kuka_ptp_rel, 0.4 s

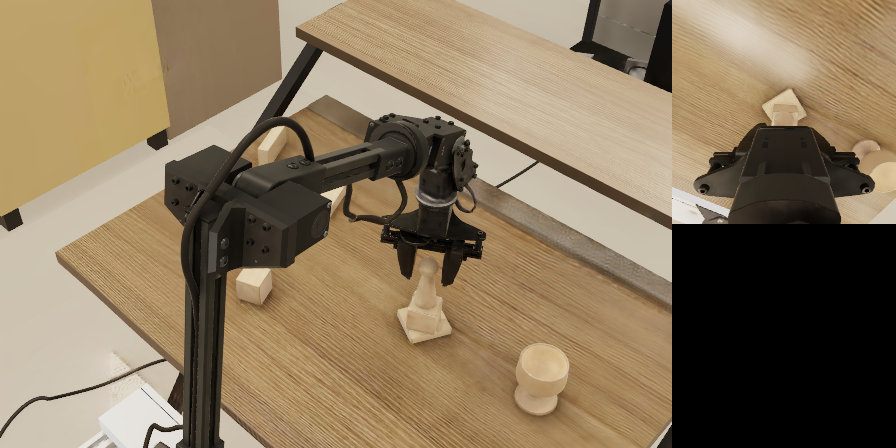R joints 6 11 10 2 68 -24, 331 34 88, 1 0 -100, 48 -88 0, 30. Camera -196 -328 722, 54 50 -67, 68 -73 0

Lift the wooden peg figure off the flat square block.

PTP_REL {A1 -0.33, A2 -0.94, A3 -2.00, A4 0.27, A5 3.31, A6 -0.31}
GRIP(9.4)
